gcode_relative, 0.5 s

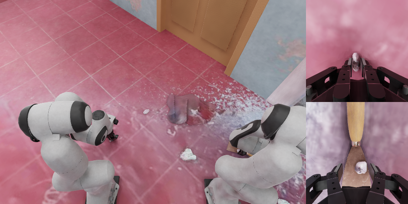R 247 -505 28, -3 1 -100, -89 45 3, 52. L 297 341 23, 0 0 -100, -30 -95 0, 16. Camera -146 27 1191, 53 3 -85, 3 -100 -1

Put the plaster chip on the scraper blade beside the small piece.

T1 G91 G1 X-1.4 Y-2.3 Z6.7
T2 G91 G1 X-1.7 Y1.2 Z4.0 A0.2 B0.4 C0.2 S0.3
